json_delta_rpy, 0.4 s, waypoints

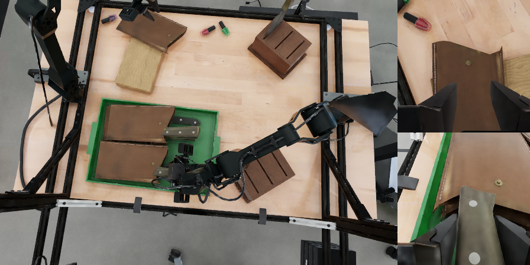R -247 100 54, 0 81 -59, 100 1 1, 30. L 254 183 145, -20 -44 -87, -91 42 0, 27. Camera -298 0 967, 20 1 -98, 8 -100 1

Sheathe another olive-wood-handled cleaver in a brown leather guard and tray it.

{"right": {"position": {"x": -0.2, "y": 0.3, "z": -15.2}, "rotation": {"roll": -0.9, "pitch": 0.0, "yaw": 0.0}, "grip": 0.00}, "left": {"position": {"x": 0.0, "y": 0.0, "z": -0.1}, "rotation": {"roll": 0.1, "pitch": 0.0, "yaw": 0.0}, "grip": 0.35}}
